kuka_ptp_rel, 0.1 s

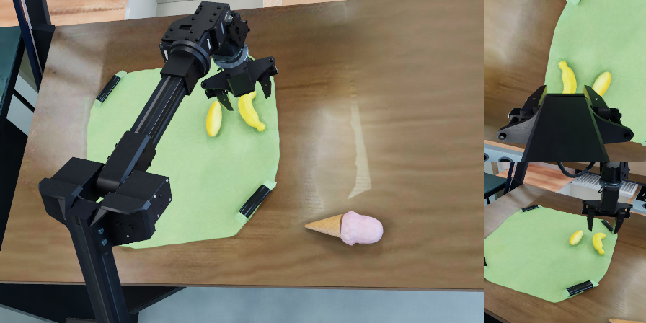R joints -10 29 -15 -1 78 147, 395 -80 64, 0 0 -100, -38 93 0, 48. Camera -9 -261 730, 40 23 -89, 11 -97 -21

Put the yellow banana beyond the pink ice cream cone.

PTP_REL {A1 0.23, A2 0.12, A3 -0.13, A4 -0.10, A5 0.00, A6 0.17}
GRIP(47.5)
